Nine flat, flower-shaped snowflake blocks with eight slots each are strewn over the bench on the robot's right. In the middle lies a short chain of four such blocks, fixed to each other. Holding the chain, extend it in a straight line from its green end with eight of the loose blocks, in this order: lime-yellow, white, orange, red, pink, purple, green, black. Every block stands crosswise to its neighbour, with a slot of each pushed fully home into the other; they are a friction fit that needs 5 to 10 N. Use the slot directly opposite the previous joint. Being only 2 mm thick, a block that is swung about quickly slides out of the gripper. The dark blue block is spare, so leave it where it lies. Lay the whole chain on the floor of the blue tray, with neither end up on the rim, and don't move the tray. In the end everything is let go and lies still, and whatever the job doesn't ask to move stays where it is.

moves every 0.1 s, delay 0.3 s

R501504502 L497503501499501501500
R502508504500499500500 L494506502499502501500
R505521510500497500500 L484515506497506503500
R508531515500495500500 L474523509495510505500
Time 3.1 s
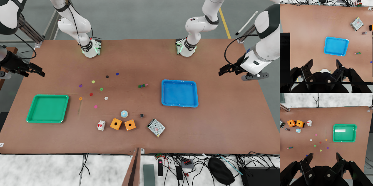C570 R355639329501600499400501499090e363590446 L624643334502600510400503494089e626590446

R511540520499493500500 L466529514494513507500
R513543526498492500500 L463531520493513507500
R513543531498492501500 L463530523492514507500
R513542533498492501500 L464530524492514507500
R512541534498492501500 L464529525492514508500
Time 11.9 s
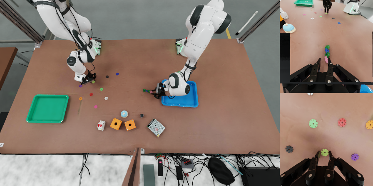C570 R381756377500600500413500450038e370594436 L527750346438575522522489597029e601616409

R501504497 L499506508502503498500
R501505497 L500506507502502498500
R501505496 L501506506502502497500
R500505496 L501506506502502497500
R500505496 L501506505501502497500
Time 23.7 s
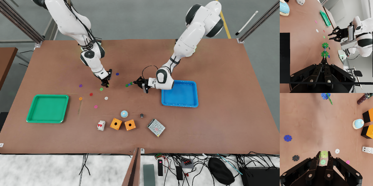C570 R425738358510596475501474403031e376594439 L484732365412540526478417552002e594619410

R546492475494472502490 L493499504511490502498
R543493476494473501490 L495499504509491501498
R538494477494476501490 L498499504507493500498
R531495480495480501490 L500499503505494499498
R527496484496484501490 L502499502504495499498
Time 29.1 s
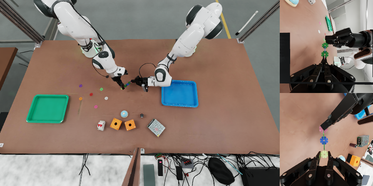C570 R461731350525592470560461430031e384600429 L479732368407532518474408529002e595620409

R503500502
R503500502
R504500503
R504500503
R504500503
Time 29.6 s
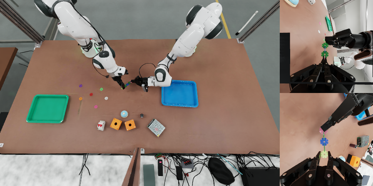C570 R462731350525592470560461430031e384600429 L479732367407532518474408529002e595620409

R503500503
hold
hold
hold
hold
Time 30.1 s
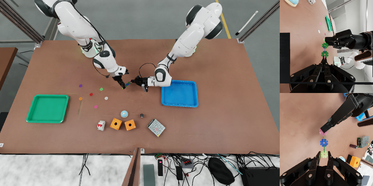C570 R463731351525592470560461430031e385600429 L479732368407532518474408529002e595620409

R502500502
R503500503
R504500504
R505500504
R506500505
R507500506
R507501506 L500499498
R508501507 L500499498
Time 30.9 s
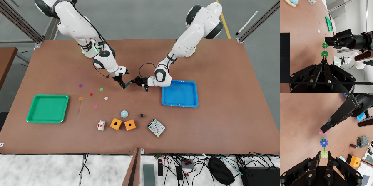C570 R463732351525592470560461430031e385600429 L479732368407532518474408529002e595620409

R508501507 L500499498
R508500507 L499498498
R508500507 L499498498
R508500507 L499498498
R508500507 L499498498
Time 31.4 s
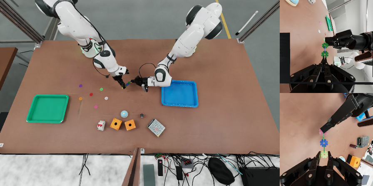C570 R463732351525592469560461430031e385600429 L479732368407532518474408529002e595620409

R508500507 L499498498
R508500507 L499498498
R508500506 L499498499
R506501505 L499499499
R506501505
R506500505
R506501505
R506501505
R506501505
R506501505
R506501505
R506501505
R506501505
R505501504
R504501503
R503501502501499499514
R502501502501499499507
R502501502501499499515
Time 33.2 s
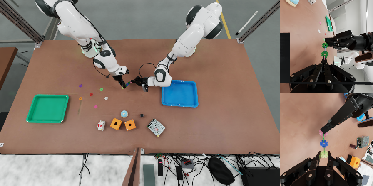C570 R464732352525592469560461430031e386600429 L479732368407532518474408529002e595620409

R501501501501499499509
R495501496500501500507 L502504504
R491502492 L504506507
R491502492 L504506507
R493502494 L504503506
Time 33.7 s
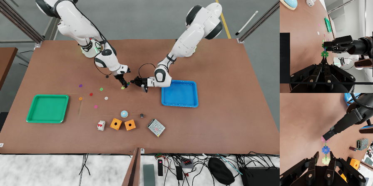C570 R467731354526592470561461431046e386600430 L478730365406531517475408530002e595620409

R496501496 L503501505
R498501499 L503499504
L502498503
L502497502
L501496502
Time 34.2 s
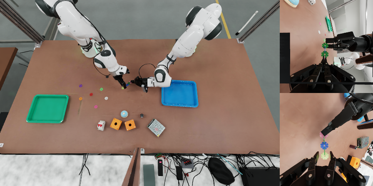C570 R464732352525592470560461430046e385600429 L478732367407531518474408529002e594621408

L501496502
R497500497 L501496501
R492499493 L501496501
R481496484 L501497501
R473494476501500499500 L501498501
R476494480
R476497484503507499500
R477501489505514499500
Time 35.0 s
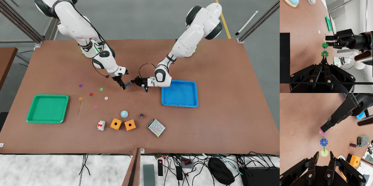C570 R461731349525592469559461430046e384600429 L478732367407532518474408529002e595620409

R479504494506520499500
R479507496508525499500
R479507497508527500493 L500500500
R480507497508527500493 L500500500499500499498
R481507496508527500493 L501501501497500497498
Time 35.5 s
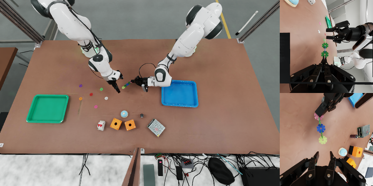C570 R451731342523593470548462421046e381599427 L479732367407532518474408529002e595620409

R482506495508527499500 L501501501495500495498
R482506493508528499500 L502501502491500492498
R483506492508528499500 L502502503488500490498
R483506491508528499500 L503501506485501488498
R484507491509527499500 L503501507483501486498
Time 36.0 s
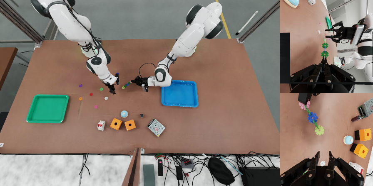C570 R442735341514595472518470406038e381600427 L479732367407533517473408530002e595619410

R485509491509527499500 L505501507480502484498
R485510490509527499500 L505501507478502483498
R485511490508528499500 L506501507477502482498
R486511490508528499500 L506501506477502482498
R486511490508528499500 L506501505479502483498
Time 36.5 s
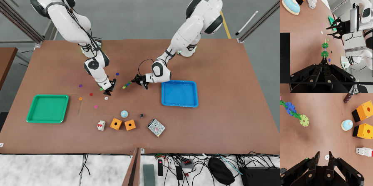C570 R433738338507597478485479403038e381600426 L480732368413549510460420544002e593614416

R486510490509527499500 L506501504480502484498
R486510490509527499500 L506501503482502486498
R486509490509527499500 L505501502483502487498
R487513490508527499500 L504501501486502490498
R489516491508527499500 L503501501488502491498
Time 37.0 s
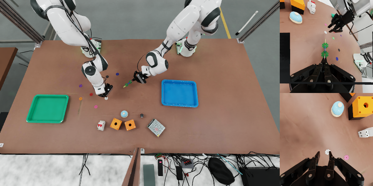C570 R424741336502599485452488413038e381602423 L482732370426567496445443561002e589610424

R495520493508524499500 L502501499491501494498
R499521495507520499500 L501500498493501496498
R503517495506515499500 L500499498495501497498
R505515496505512500500 L499499497496501498498
R506512496504510500500 L499499497496501498498
